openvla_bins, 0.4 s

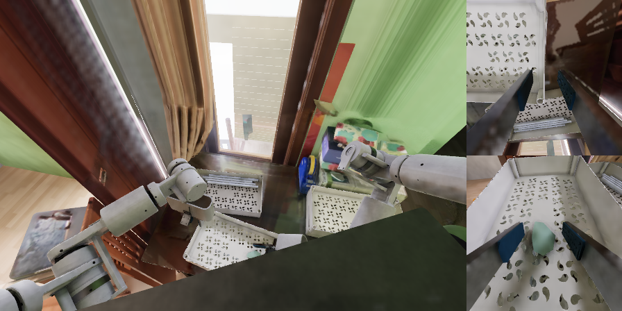R 77 360 734, -75 19 64, 33 -72 61, 56. L -139 248 760, 2 68 73, -94 -25 25, 36. Base. Head -16 52. Camera 882, -3 -65 -76

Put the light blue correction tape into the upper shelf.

128 118 114 128 128 127 151 128 128 128 128 128 128 97 128 128 128 128 128
